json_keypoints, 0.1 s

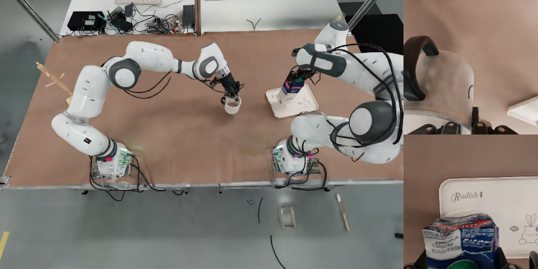R 336 -541 217, 1 0 -100, 21 -98 0, 71. L 298 -225 130, -42 -52 -74, 79 -62 -2, 9. Camera -297 -16 1061, 37 1 -93, -2 -100 -2
{"right": {"points": [335.3, -541.8, 336.9, 326.4, -496.6, 217.1, 346.0, -585.9, 216.8]}, "left": {"points": [349.2, -163.2, 218.9, 309.9, -234.2, 129.2, 286.8, -216.0, 129.8]}}

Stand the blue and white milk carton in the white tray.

{"right": {"points": [335.3, -542.0, 337.0, 330.7, -516.2, 217.1, 341.7, -566.5, 216.9]}, "left": {"points": [354.8, -160.9, 217.3, 313.2, -229.0, 127.1, 297.1, -216.6, 127.5]}}
